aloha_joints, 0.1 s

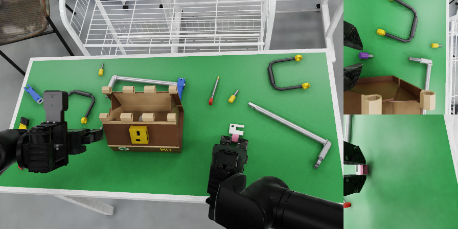R joints -57 -57 101 -119 79 8 67, 459 -203 67, 66 -11 -75, 16 99 0, 17. L joints -22 48 -36 -117 111 44 75, 452 194 109, 50 0 -87, 1 -100 0, 27. Camera 157 -198 915, 40 19 -90, 10 -98 -16
[-0.377, 0.846, -0.622, -2.046, 1.945, 0.765, 1.314, 0.28, -0.999, -1.001, 1.765, -2.085, 1.372, 0.146, 1.165, 0.18]

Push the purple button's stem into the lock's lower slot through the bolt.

[-0.377, 0.835, -0.643, -2.009, 1.887, 0.780, 1.260, 0.29, -0.999, -1.001, 1.765, -2.085, 1.372, 0.146, 1.165, 0.00]
